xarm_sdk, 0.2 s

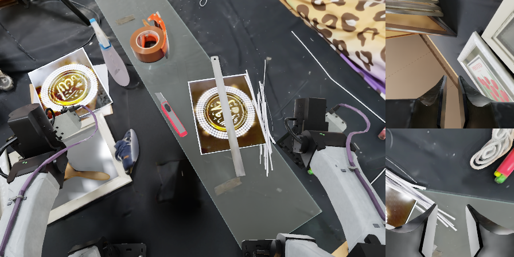R 270 -292 71, 30 -37 -88, -80 -60 -2, 41. L 292 442 167, 49 68 -55, -49 -31 -82, 15. Camera 77 2 762, 37 -1 -93, -3 -100 0
right.set_servo_cartesian([270.3, -292.0, 71.3, -178.8, -28.2, -53.7])
right.set_gripper_position(397)
left.set_servo_cartesian([291.6, 442.4, 166.9, -123.9, 10.4, -42.4])
left.set_gripper_position(150)

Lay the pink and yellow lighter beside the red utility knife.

right.set_servo_cartesian([252.5, -334.6, 88.2, -178.1, -29.1, -64.1])
right.set_gripper_position(391)
left.set_servo_cartesian([291.5, 442.3, 167.1, -123.8, 10.4, -42.4])
left.set_gripper_position(160)
